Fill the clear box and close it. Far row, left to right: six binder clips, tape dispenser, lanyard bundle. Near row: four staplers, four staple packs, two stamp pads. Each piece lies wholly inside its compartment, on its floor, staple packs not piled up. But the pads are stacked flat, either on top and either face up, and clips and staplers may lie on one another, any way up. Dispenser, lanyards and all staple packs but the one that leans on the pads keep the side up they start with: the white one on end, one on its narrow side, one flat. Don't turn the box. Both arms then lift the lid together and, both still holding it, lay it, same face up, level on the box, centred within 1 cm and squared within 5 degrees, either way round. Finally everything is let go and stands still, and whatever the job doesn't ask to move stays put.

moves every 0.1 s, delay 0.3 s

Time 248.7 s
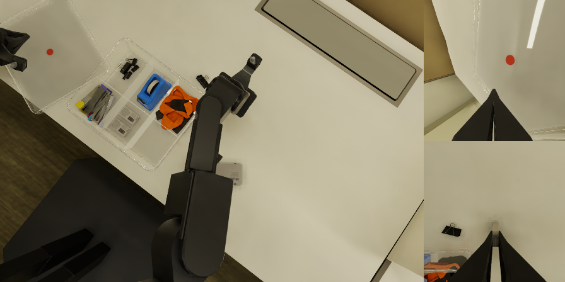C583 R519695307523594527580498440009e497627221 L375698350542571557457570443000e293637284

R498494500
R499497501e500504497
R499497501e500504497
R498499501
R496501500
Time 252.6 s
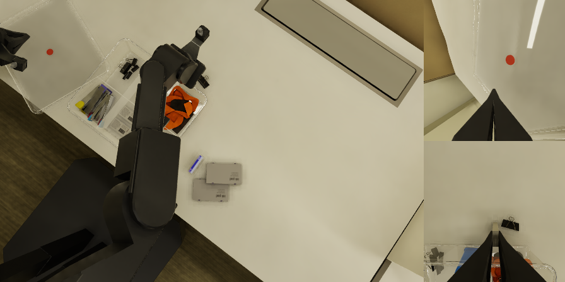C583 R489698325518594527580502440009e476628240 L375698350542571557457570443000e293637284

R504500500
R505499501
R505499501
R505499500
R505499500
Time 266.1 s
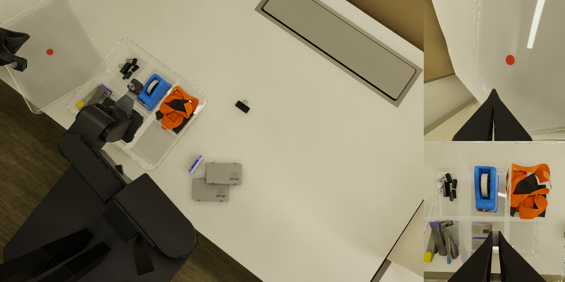C583 R453694292520593529581501441009e484642223 L375698350542571557457570443000e293637284

R507505501
R506503501
R507502501
R507501501
R506501501
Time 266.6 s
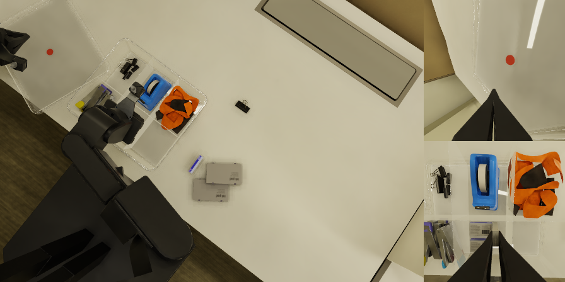C583 R452697291520594528581501441009e482645222 L375698350542571557457570443000e293637284

R506501501
R505501501
R503500500
hold
hold
hold
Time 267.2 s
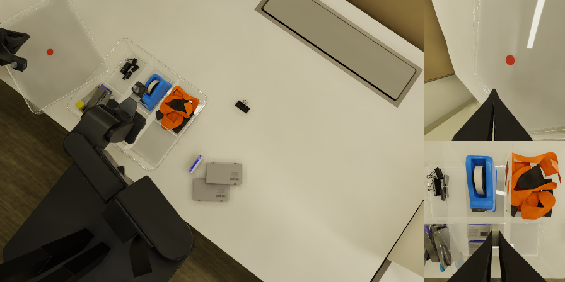C583 R454698291520594527580500440009e483645222 L375698350542571557457570443000e293637284

R501500500500500500514
R501500500500500500513
R501500500500500500511
hold
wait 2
R500493500
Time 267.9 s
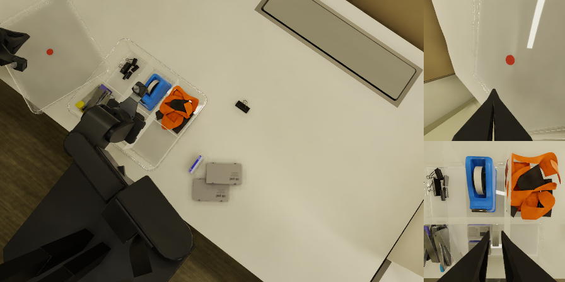C583 R454697291520594527580500440020e483645222 L375698350542571557457570443000e293637284

R500487500
R500478501
R501468505503498499500
R503458505503497498500
R503455502502498498500
R517465505504497497500
R527480505504497498500
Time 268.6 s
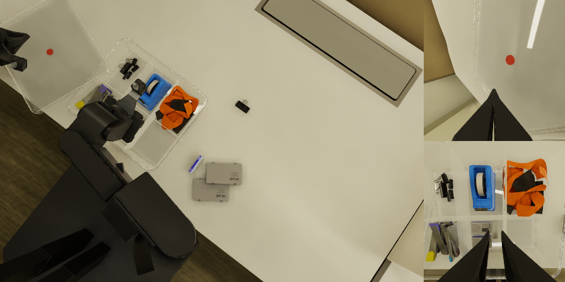C583 R454691291519595525578501438020e485641224 L375698350542571557457570443000e293637284

R536495498
R537497498501500499500
R534499499
R535502498500501500500
R538505498500503500505
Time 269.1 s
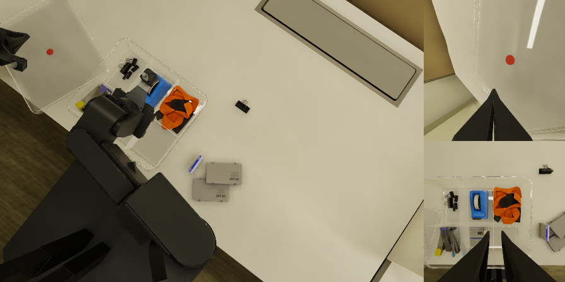C583 R467679293522593531581500441020e494631222 L375698350542571557457570443000e293637284

R537509497500503500505e513497483
R536513497500502500509e511499484
R537511497500501499507
R537513497500502500512
R535518495499502500509
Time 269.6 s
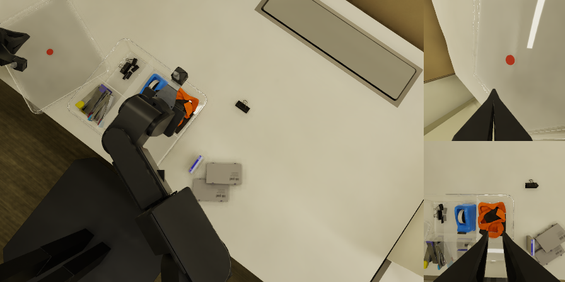C583 R483680294523591533581501442027e500631214 L375698350542571557457570443000e293637284

R535519495498503500512
R536518496499503500508
R536517497500502500512
R536519494499503500509
R537519494499503500513
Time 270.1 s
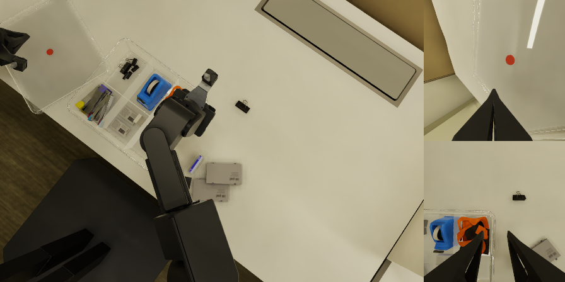C583 R499685296525590536582500442045e503631208 L375698350542571557457570443000e293637284

R536518495499502500509
R525513494499503500505
R521515495499503501507e498506497
R517515499500501501507
R519518497
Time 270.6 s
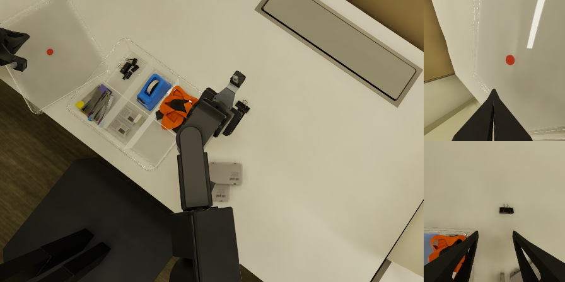C583 R513690297526589536582500442061e504631206 L375698350542571557457570443000e293637284

R508513499
R501511503
R499511505
R500513504
R502511502
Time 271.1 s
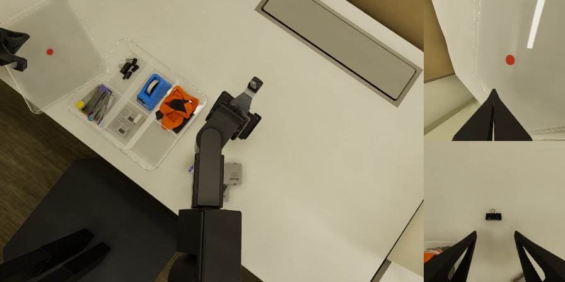C583 R521696296527590536580500440067e504633206 L375698350542571557457570443000e293637284

R501511501
R500510502
R499510503
R498509503
R498506502
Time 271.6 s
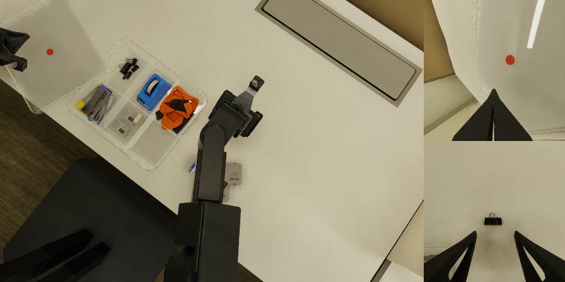C583 R523699298527589536580499441067e502633208 L375698350542571557457570443000e293637284

R497503501
R496502501
R496502501
R495501502
R496501501
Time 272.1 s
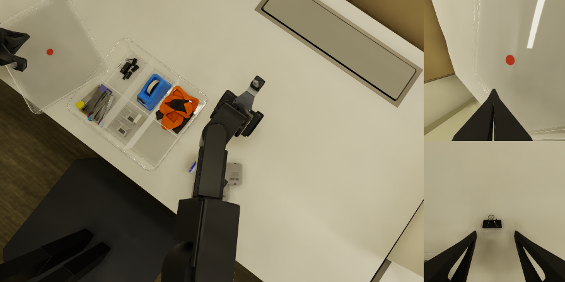C583 R524701298527590535580499440067e501634209 L375698350542571557457570443000e293637284

R496501502
R497501501
R497501501
hold
hold
hold
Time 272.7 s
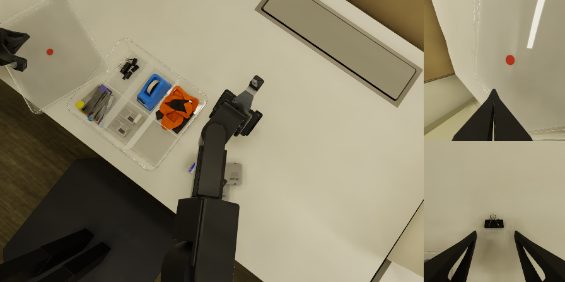C583 R523701299526590535580500441067e500634210 L375698350542571557457570443000e293637284

R501505503
R502508506
R503510505
R505504502
R507503501
R508503502
R507504503
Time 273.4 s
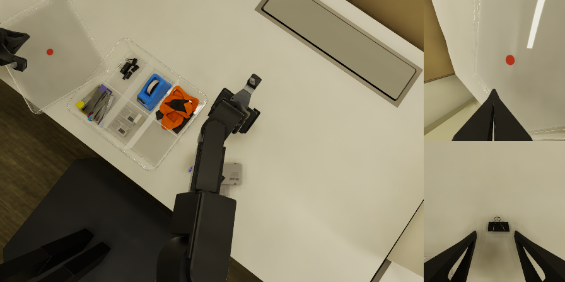C583 R522705301525590536581500441067e499634213 L375698350542571557457570443000e293637284

R507502504
R507501503
R507500501
R500500500500500500500
R500500500500500500500
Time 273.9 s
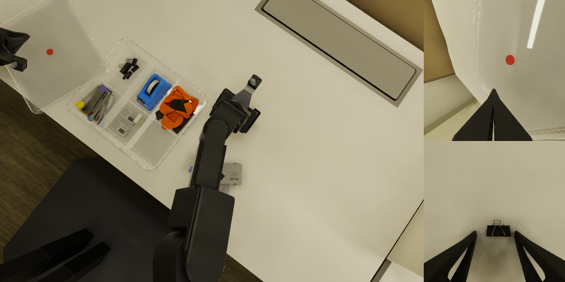C583 R523708301525590536581501441067e497635215 L375698350542571557457570443000e293637284

R498495499
R499496498
R498496500
R502498498
R506498498
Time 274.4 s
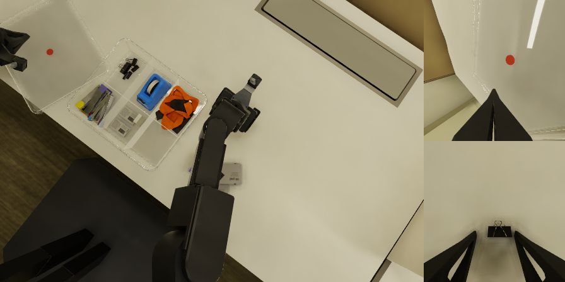C583 R521707302525590536581502442067e497635215 L375698350542571557457570443000e293637284

R509497499500500498500
R511497498
R510497498
R510497498
R509496499
R508496499
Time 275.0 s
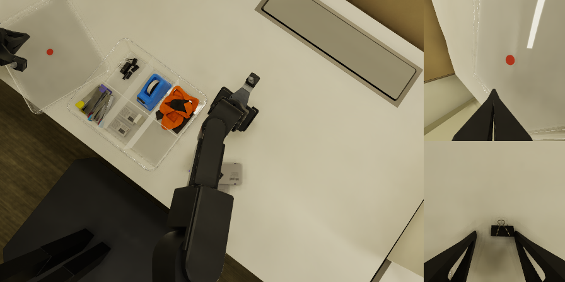C583 R522708302524590536581502442067e497635215 L375698350542571557457570443000e293637284

R508495499
R508495499
R507497498
R506498498
R505498498
R503497500
R502497501
R501497502
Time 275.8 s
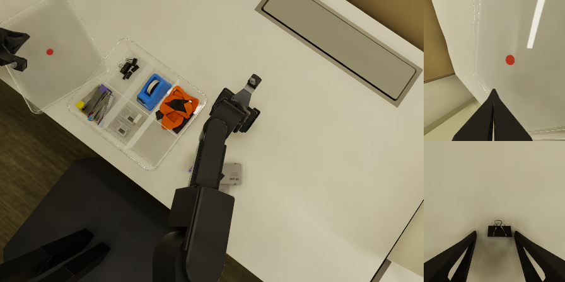C583 R523708301525590536581501441067e497635215 L375698350542571557457570443000e293637284

R501497502
R501498502
hold
hold
hold
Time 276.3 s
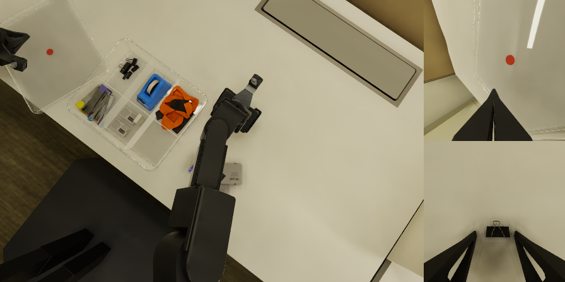C583 R523707302525590536581501441067e497635215 L375698350542571557457570443000e293637284

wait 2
R499501501
R499502501
R500502500500500500462
R499501501500500500462
R498500502500499500475
R497500502500499500491
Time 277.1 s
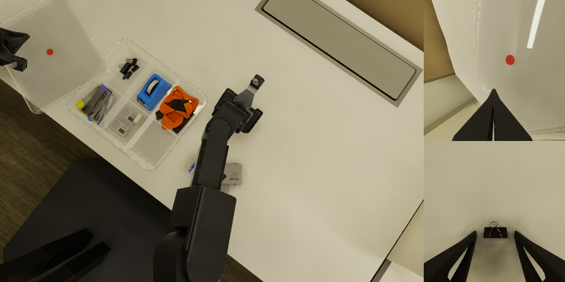C583 R524708301526590536581500441053e497634215 L375698350542571557457570443000e293637284

R497500502500500500491
R497500502500500500491
R497490502
R498480501
R498462504
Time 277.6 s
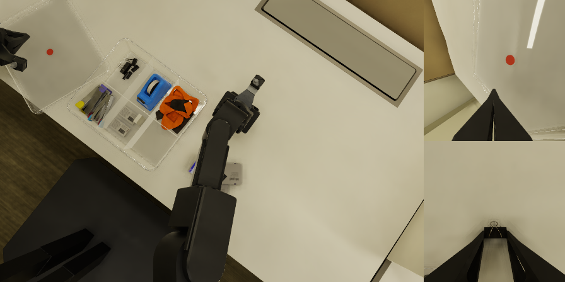C583 R524708301525590536581501441039e498634214 L375698350542571557457570443000e293637284

R501449504502498499490
R492455504503498499490
R479467504503498500490
R464485503502496502490
R460492503502496503490
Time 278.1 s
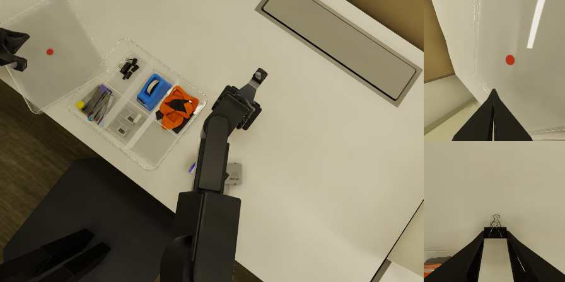C583 R524693301526590535579501439039e501631212 L375698350542571557457570443000e293637284

R459496500501498503490
R457502497500498504490e492517497
R453503498500497504490e490519498
R450503500501497506490
R453497502502497505490
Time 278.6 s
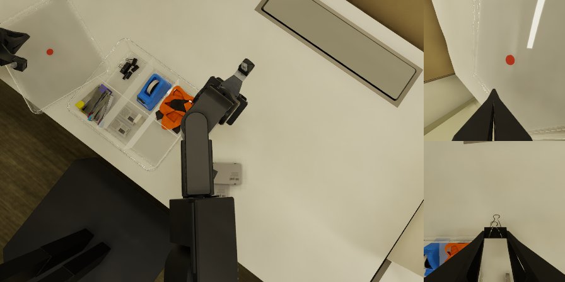C583 R512685302523590536579504439039e502630211 L375698350542571557457570443000e293637284

R457496501501498504490
R456499502501498504490
R454501503501497504490
R454503504500497505490
R456504506500498505490
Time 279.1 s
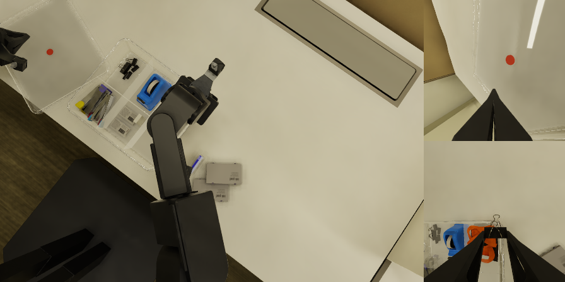C583 R494683303518591537578510438039e498635213 L375698350542571557457570443000e293637284

R458505509501498505490
R457506510500498505490
R459507510500499505490
R462506511500499505490e476514514
R466510509499501505490
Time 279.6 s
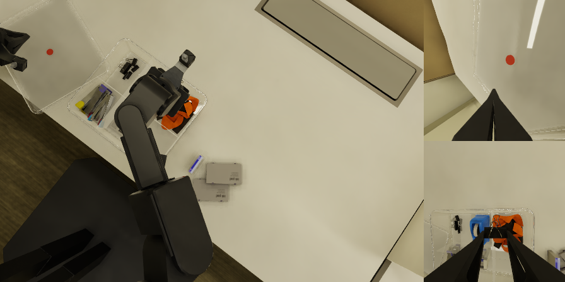C583 R474682308510592539577518439039e490638220 L375698350542571557457570443000e293637284

R467512509498502506490
R467510510499501505490
R467507511499501505490
R466509510499501506490
R467509510499501506490
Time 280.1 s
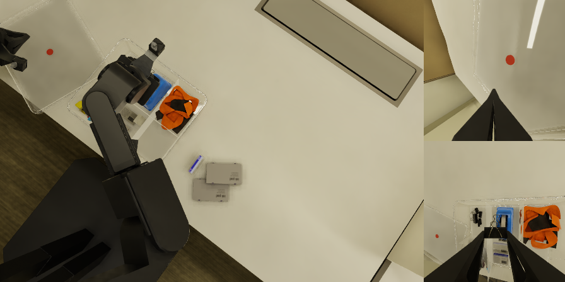C583 R459682315504592540577522440039e481641228 L375698350542571557457570443000e293637284

R467512509498502506490
R467514509498502506490
R478514502498501505490
R488523497498501504490
R497530496498501503490
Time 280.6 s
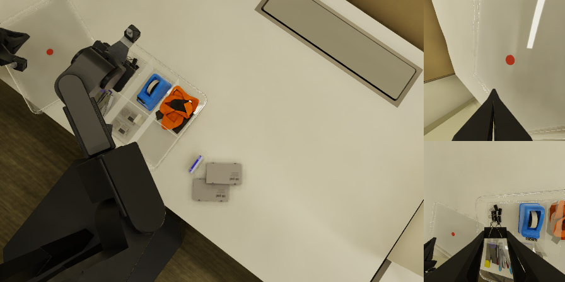C583 R444681323499591542575528440039e470642235 L375698350542571557457570443000e293637284

R496534493496502503490
R493528494497501503490
R492521495498500503490e496504498
R496519494498501502490e499502498
R501516495
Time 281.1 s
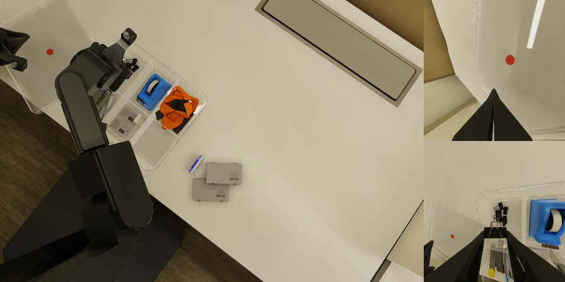C583 R439689325497591542574530440039e464644236 L375698350542571557457570443000e293637284

R500515495
R500516494
R498517494
R497517493497500502490
R495515492497500502490
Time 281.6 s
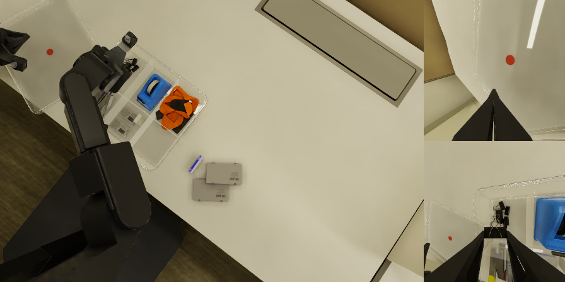C583 R439693325497591542573531439039e463645236 L375698350542571557457570443000e293637284

R494511493
R494509494
R494509494
R494509494
R495507495
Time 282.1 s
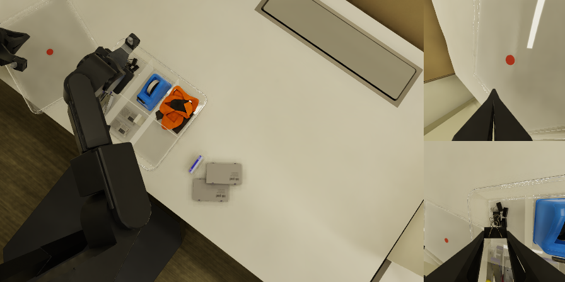C583 R440695325497591541573530439039e463645236 L375698350542571557457570443000e293637284

R497503498
hold
hold
hold
hold
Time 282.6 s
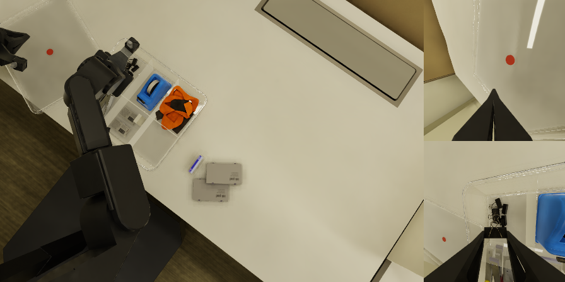C583 R439697324496592540573530439039e462646235 L375698350542571557457570443000e293637284

R500500499500500500514
R500500499500500500512
R500500500500500500508
hold
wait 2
R500493500
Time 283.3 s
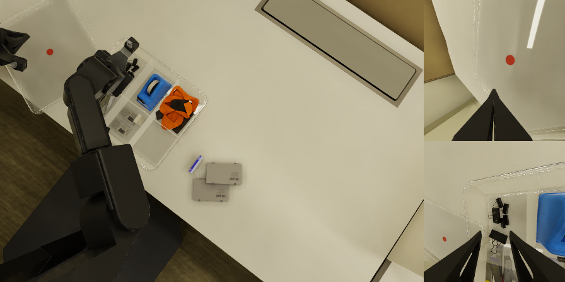C583 R439697324496592540573530439049e462646235 L375698350542571557457570443000e293637284

R500487500
R500476502
R501467504
R510465501503498498500
R519466496502499497500
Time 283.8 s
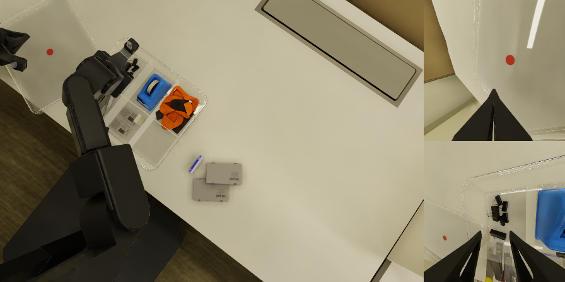C583 R437696322494593537572530437049e463646235 L375698350542571557457570443000e293637284

R528479486500499496500
R530487481499498496500e533488488
R531491478498498496500e534489486
R531490478498497496500
R528489479498497496500
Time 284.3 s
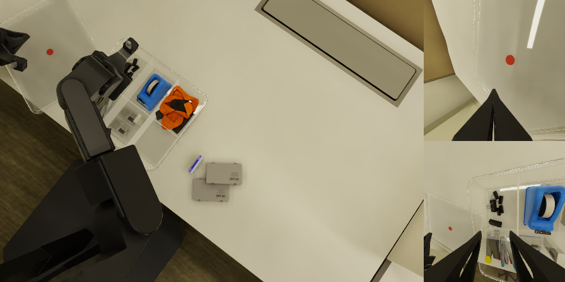C583 R442689315493594534572528437049e471643233 L375698350542571557457570443000e293637284

R527490478498497497500
R528490478498498497500
R529491477498498497500
R528491477498498497500
R527491477498498497500
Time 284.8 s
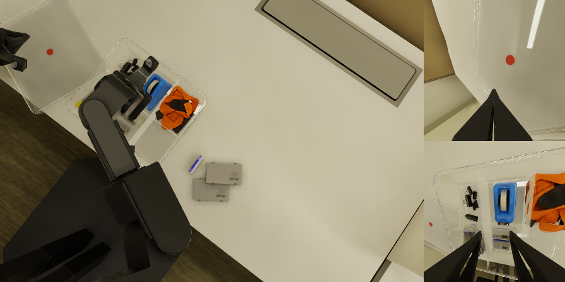C583 R454689302494597525575521437049e485641224 L375698350542571557457570443000e293637284

R527491477498497497500
R527491477497497497500
R528491477497498497495
R528491477497498497495
R527492476497498497500e524476482
